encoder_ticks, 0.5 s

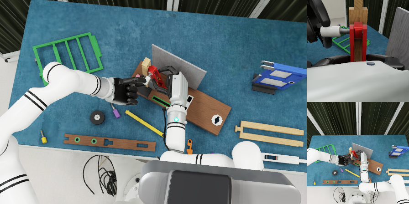R joints 72 -115 30 -86 -14 88 1, 493 35 183, 40 88 -25, 91 -41 1, 24, tips -9 79 132, -8 126 138, -15 90 84, -33 89 79, -52 94 76. L joints -56 -77 -57 -67 -115 63 60, 457 64 225, 37 -93 -2, -2 2 -100, 14, tips -7 74 133, -5 113 140, 6 84 87, 23 85 82, 42 91 79. Camera 202 15 1118, 21 2 -98, 10 -99 0
2867,742,2390,1071,1888,3053,2057,24,-9,79,132,-8,126,138,-15,90,84,-33,89,79,-52,94,76,1407,1173,1404,1284,739,2761,2736,14,-7,74,133,-5,113,140,6,84,87,23,85,82,42,91,79

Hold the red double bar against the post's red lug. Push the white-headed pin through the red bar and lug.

2885,752,2370,1071,1910,3059,2081,0,-9,78,132,-8,126,138,-15,90,84,-33,89,79,-52,94,76,1397,1144,1389,1344,725,2783,2770,0,-7,74,133,-5,113,140,6,84,87,23,85,82,42,91,79
